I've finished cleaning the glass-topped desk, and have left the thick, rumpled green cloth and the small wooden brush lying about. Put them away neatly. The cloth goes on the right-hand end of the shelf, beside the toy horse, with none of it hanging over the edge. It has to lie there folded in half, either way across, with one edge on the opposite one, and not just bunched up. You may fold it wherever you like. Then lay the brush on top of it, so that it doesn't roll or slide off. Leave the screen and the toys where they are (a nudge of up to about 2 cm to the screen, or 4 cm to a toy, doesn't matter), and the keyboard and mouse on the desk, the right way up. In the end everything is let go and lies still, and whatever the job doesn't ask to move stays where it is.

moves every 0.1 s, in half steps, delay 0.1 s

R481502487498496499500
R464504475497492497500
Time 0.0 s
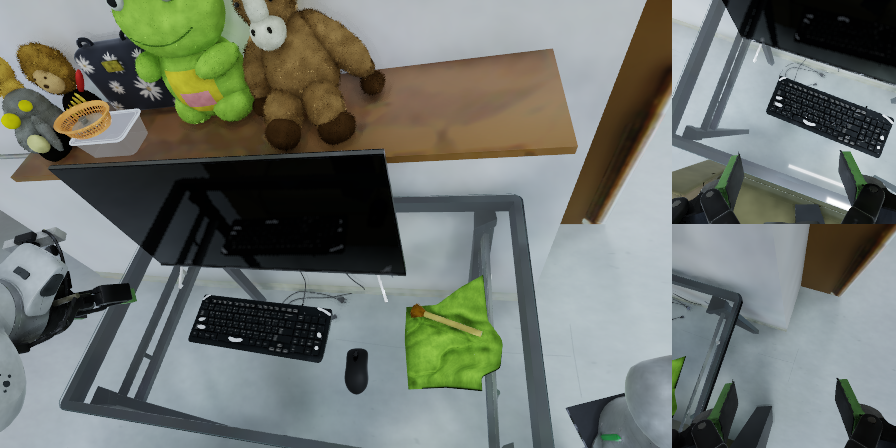C552 R626634369490587549599502516087e599583222 L370634322490587548598500520088e417592178

R421506446495484496494
R384504419494478494494
R350504393494472492490
R332502378496468492495
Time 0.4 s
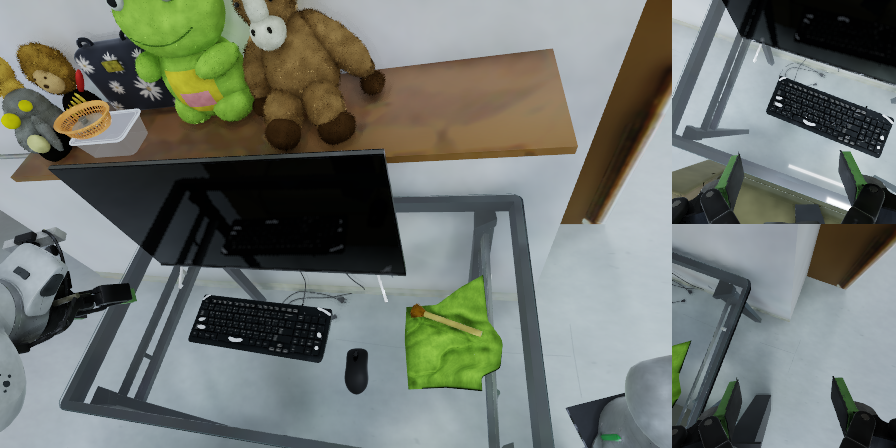C552 R617636364489590543597500524081e598586218 L370634322490587548598500520088e417592178

R320512376496468494491
R316524382495468496495
R314542395495468496490
R315556409493466496495
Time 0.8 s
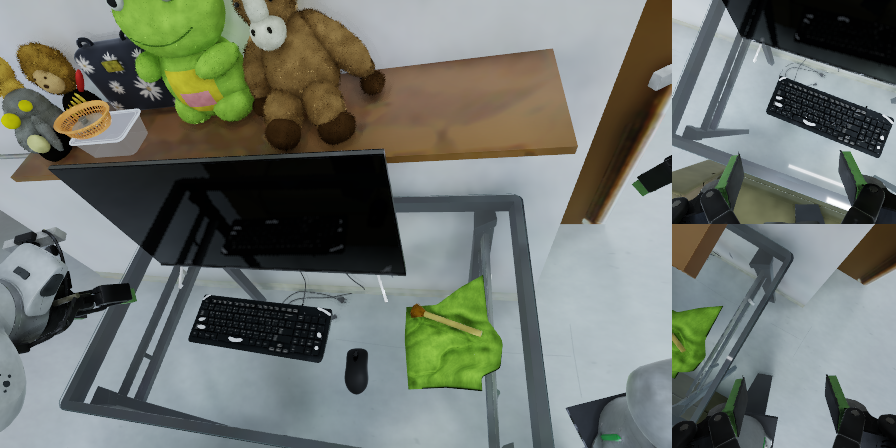C552 R591639348488593535591497541072e599599207 L370634322490587548598500520088e417592178

R320572427491466495491
R322584438489468494495
R328596453489468494491
R332604467489470494495
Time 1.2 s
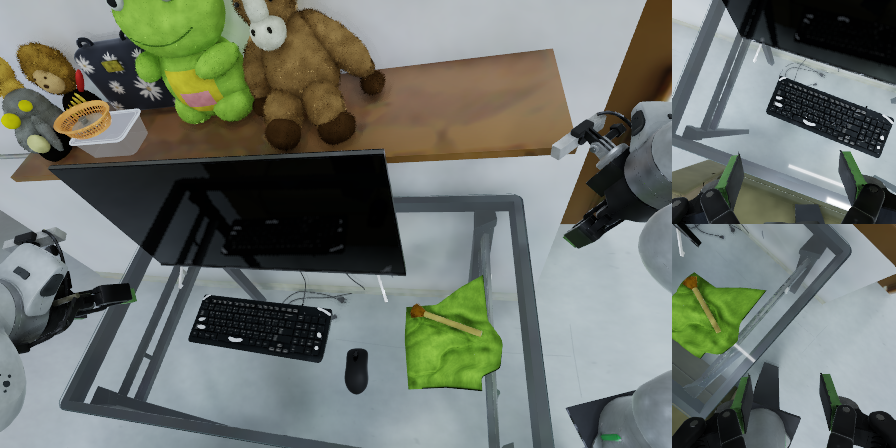C552 R564650337486595528582495558063e608604205 L370634322490587548598500520088e417592178

R336618479485470493491
R340628487482470492500
R348636494480470491493
R356642496478470490500
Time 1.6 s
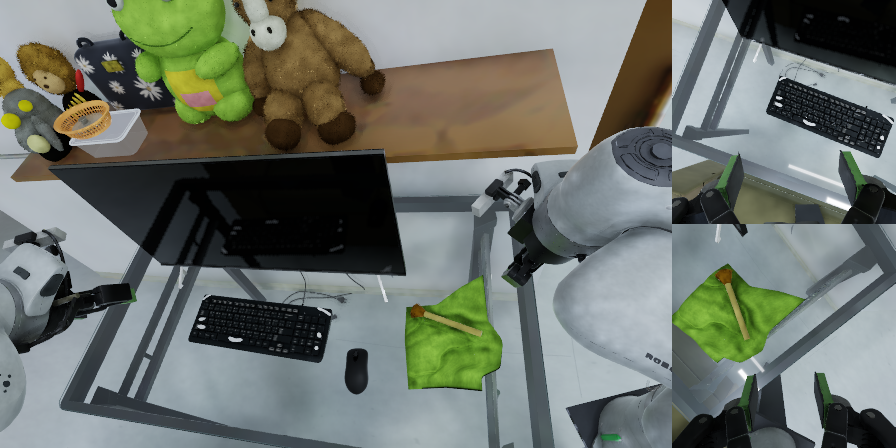C552 R541666333486596524570493571054e613593216 L370634322490587548598500520088e417592178

R367648500478472490495
R373648502478472490500
R382642505477474492495
R392636506479474493500
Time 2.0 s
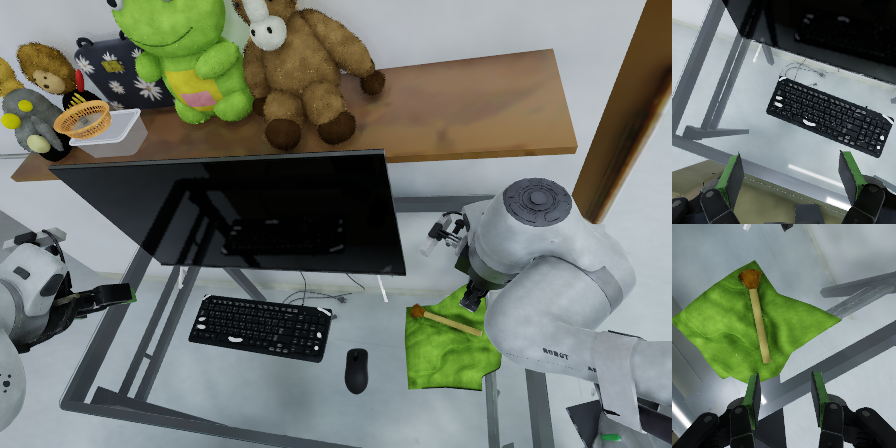C552 R525687333489598516558493581048e601572241 L370634322490587548598500520088e417592178

R411618508482476496500
R430600514487480496500
R452568518491484497500
R466544518495488496500
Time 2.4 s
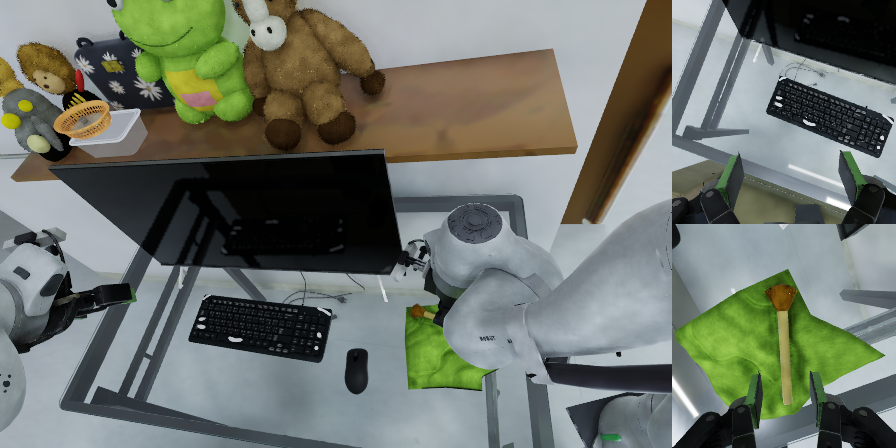C552 R513705332490599507549499587046e584565267 L370634322490587548598500520088e417592178

R478520516498492499500
R487504513
R494496511
R497494509
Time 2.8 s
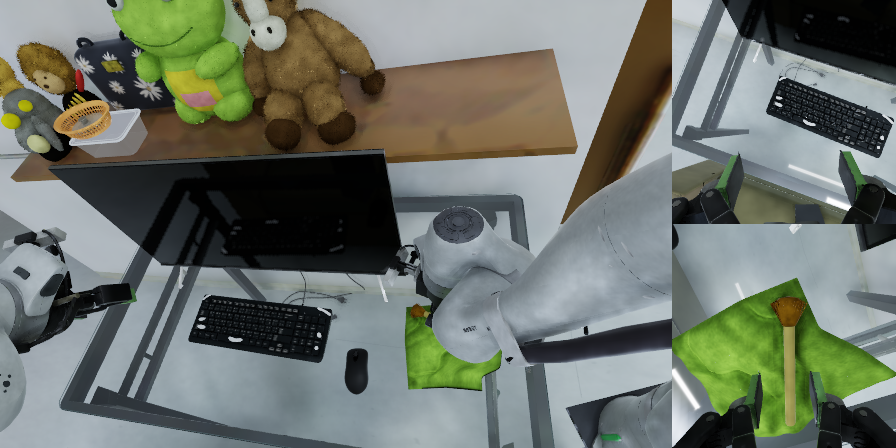C552 R510710333491599504547501588046e579565276 L370634322490587548598500520088e417592178

R497494509
R497494509
R499494510
R499496508
R501498504
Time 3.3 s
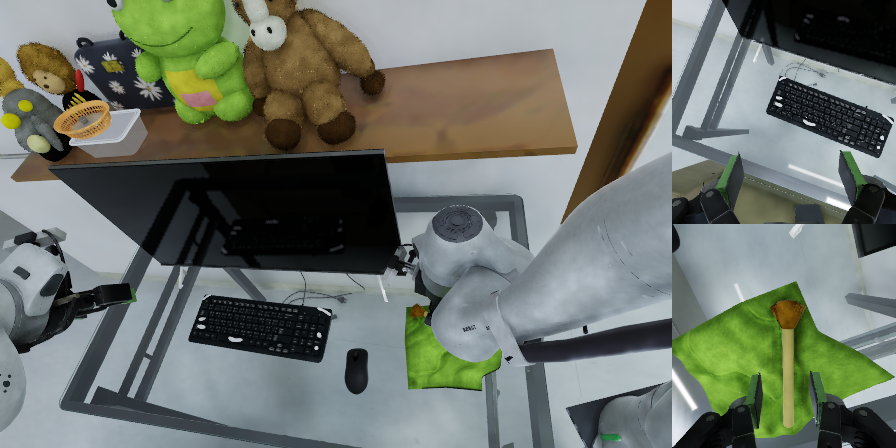C552 R509709334490599505546500589046e579565276 L370634322490587548598500520088e417592178

hold
hold
hold
R500522500497504495486
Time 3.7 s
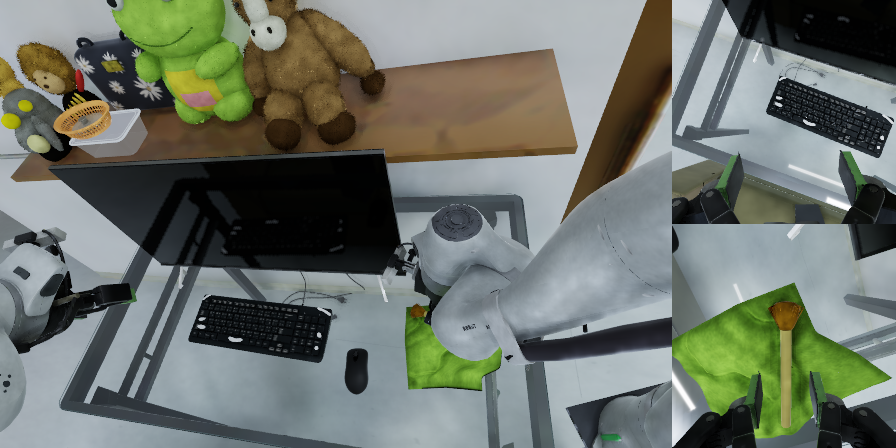C552 R509709334490599505546500589046e579565276 L370634322490587548598500520088e417592178

R497546501496506492486
R496562501496508494482
R490572499493510496495
R487570496494508500494
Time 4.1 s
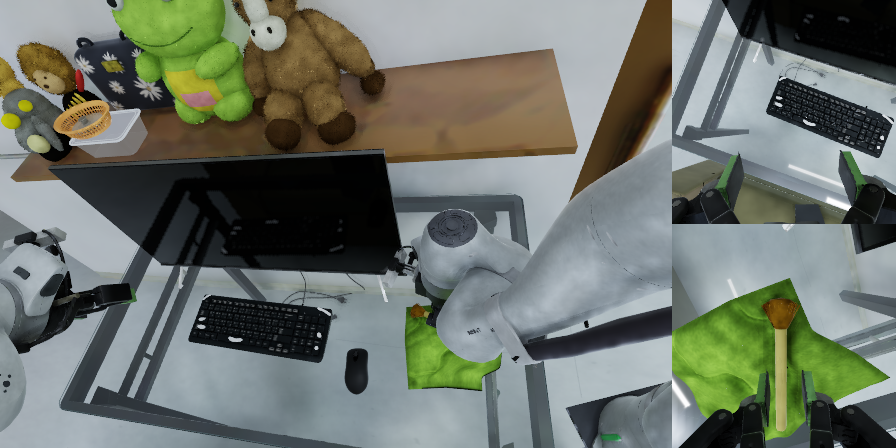C552 R511713335494600506545497589029e577566280 L370634322490587548598500520088e417592178

R487562496494508500500
R486544497495508503500
R490526499496508501500
R493512502497508501500
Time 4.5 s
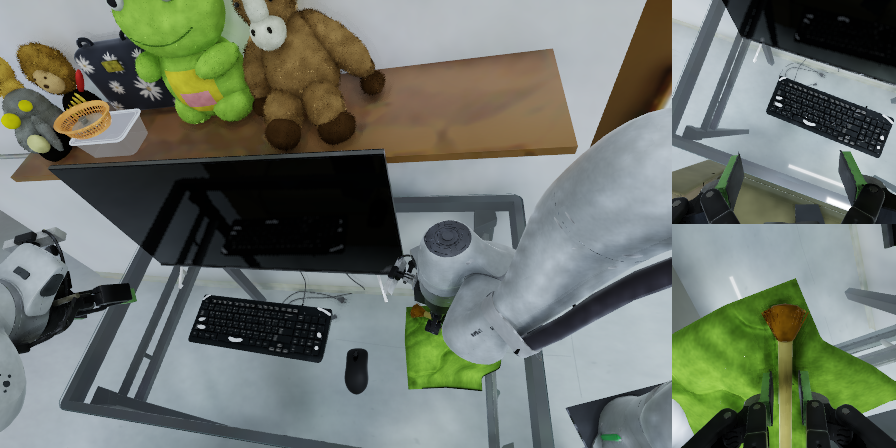C552 R510721334494600504546499589025e573568289 L370634322490587548598500520088e417592178

R495506503500506500500
R497504501500506500500
R498506499500506500500
R499506497
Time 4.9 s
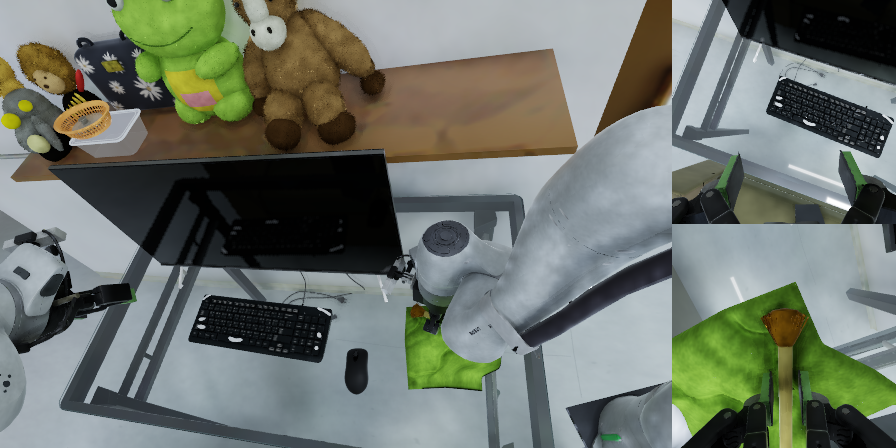C552 R509721335494600504546500589025e572568291 L370634322490587548598500520088e417592178

R499506497
R497504497
R497504497
R497502497
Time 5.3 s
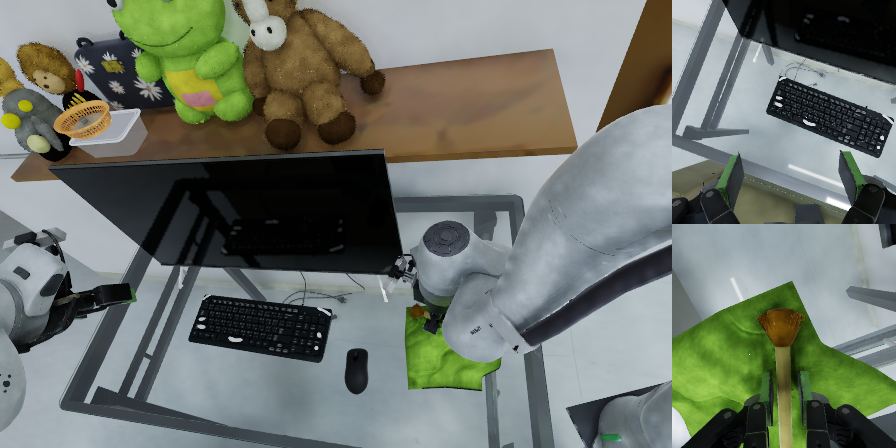C552 R509722335494600503548500588025e572569291 L370634322490587548598500520088e417592178

R497500497
hold
hold
hold
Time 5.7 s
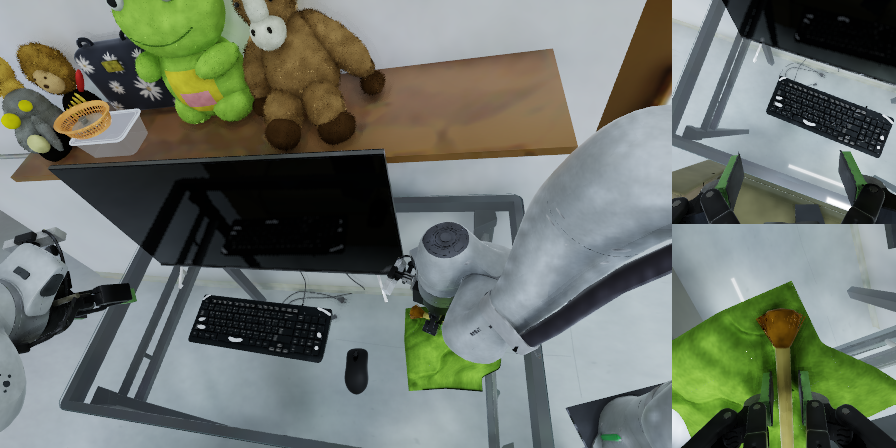C552 R509722334494600503548500588025e572569291 L370634322490587548598500520088e417592178

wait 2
R500498500500500500474
R500498500500500500474
R500498500500500500475
R502500501500500500488
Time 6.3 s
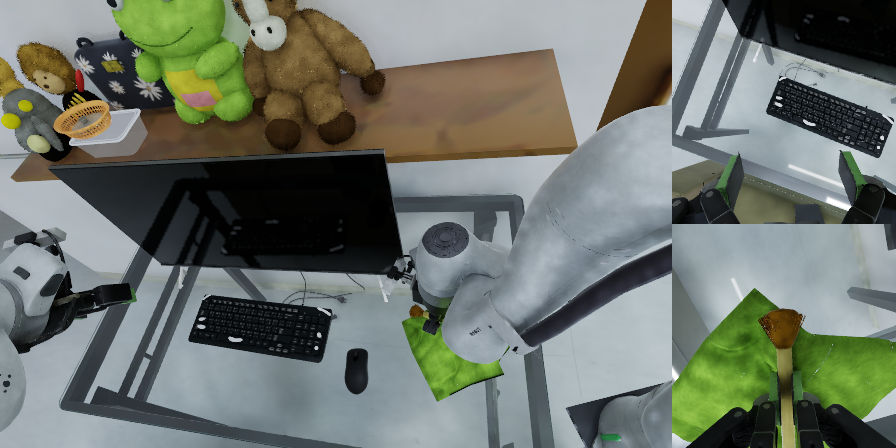C552 R509722334494600503548500588012e572569291 L370634322490587548598500520088e417592178

R502500501500500500488
R502500501500500500488
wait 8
R502488501
R500478500
R500466500
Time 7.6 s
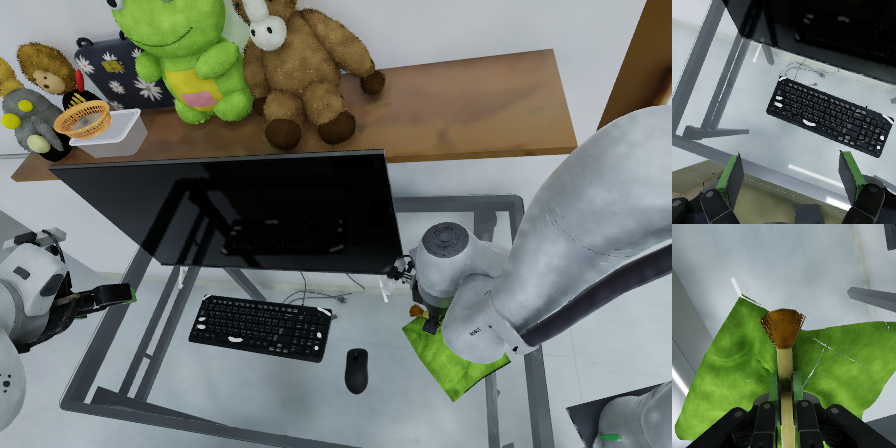C552 R509722334494600503548500588012e572569291 L370634322490587548598500520088e417592178

R500456500
R503452499
R503450497
R504460495
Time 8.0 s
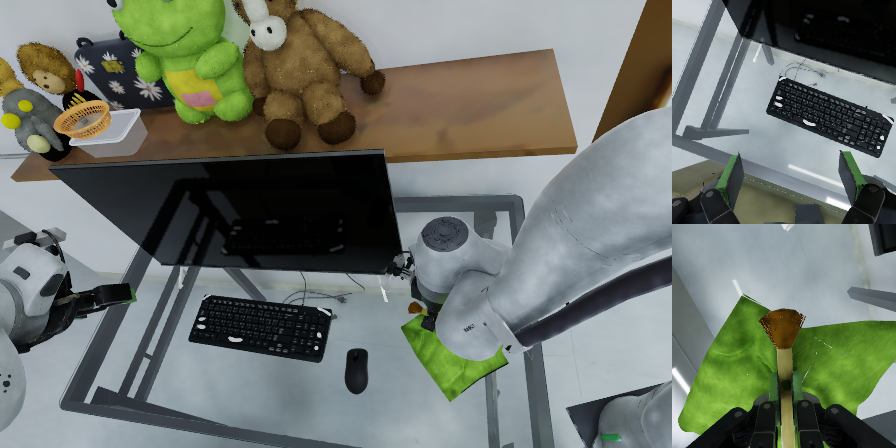C552 R508719335493600503549500587012e573568288 L370634322490587548598500520088e417592178

R504472493
R504480493
R505488491
R506488489
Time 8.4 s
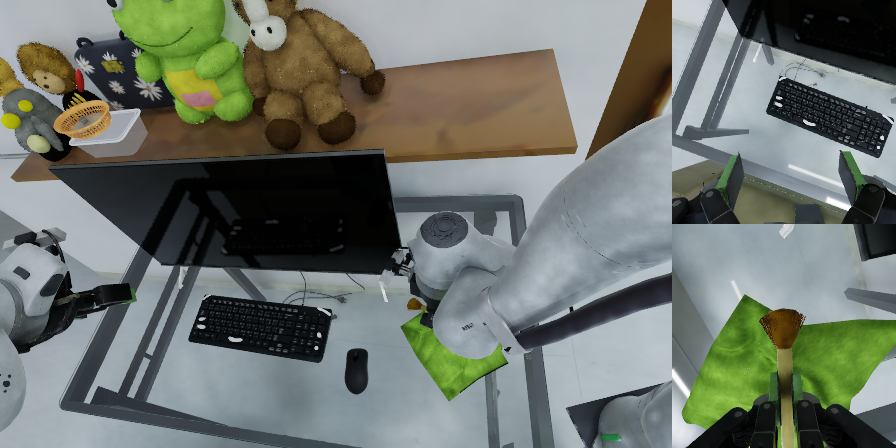C552 R508716336494600504549500587012e574567285 L370634322490587548598500520088e417592178

R506490489
R505488491
R504490495
R505494497
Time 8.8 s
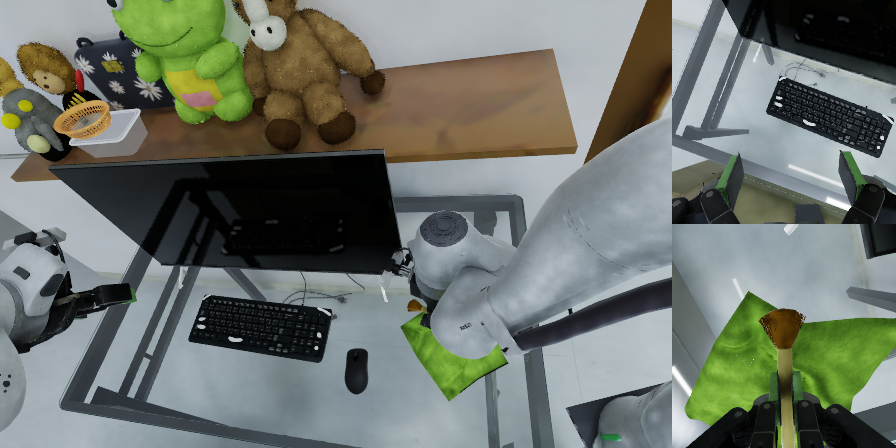C552 R508715335494600503548500588012e575567284 L370634322490587548598500520088e417592178

R505498497
R504502499
hold
hold
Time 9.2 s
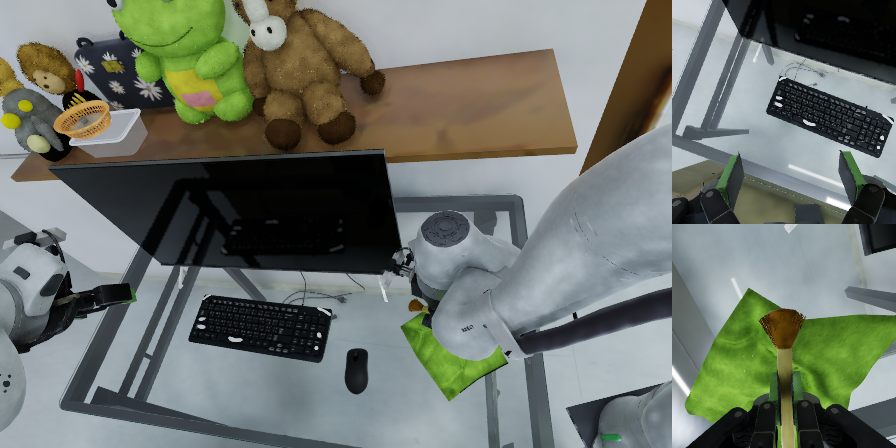C552 R509714334494600504548500588012e575566282 L370634322490587548598500520088e417592178

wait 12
R506480500 L518506502
R514460496 L535514503498502499500
R534410492500494500490 L580530508496506501494
R554366489503492499490 L620542513494508498494
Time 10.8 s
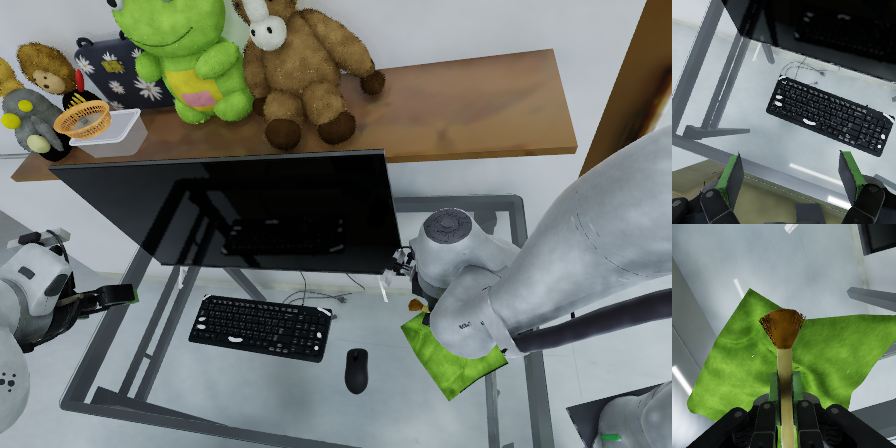C552 R509713334493600502548502588012e577566279 L371636322489588547598501520088e417591178

R575324485504488499490 L663554519495510496489
R590302482506488500490 L684560517495512496495
R605298476508488503490 L690564517495512496491
R615308473508488503490 L690566517495512496495
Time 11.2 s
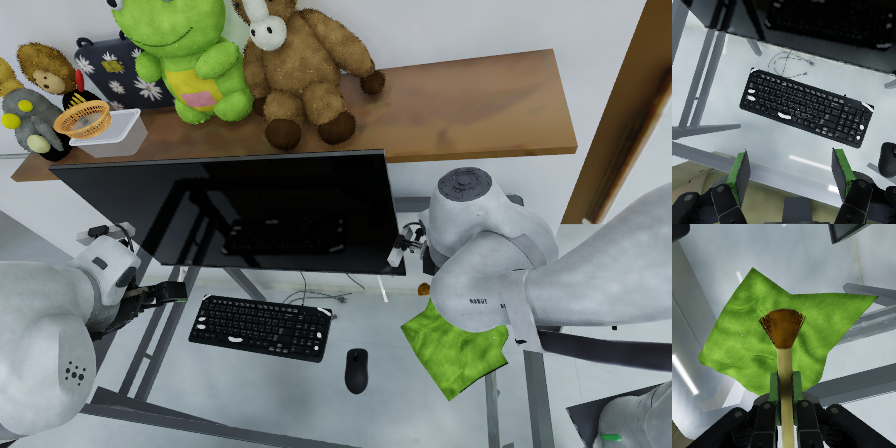C552 R517691335494600500543502590012e590566259 L393644324492590543599502514077e414591178

R622322475507490504490 L688570519493512496490
R627334479506488502490 L687572520491512497494
R635342488506488500490 L688578523489512496490
R640344496505490497490 L691580522489512496495
